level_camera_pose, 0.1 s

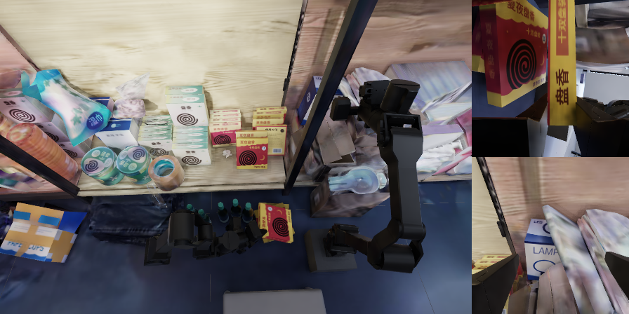R 343 531 511, -4 40 91, 100 -1 5, 86. L 79 910 203, 87 36 34, 33 -93 14, 16. Camera 1026, -2 86 51, 100 2 0
R586633378496540591600499505086 L520727301587536534533407514016

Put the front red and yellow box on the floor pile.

L520728301587536535534407513009
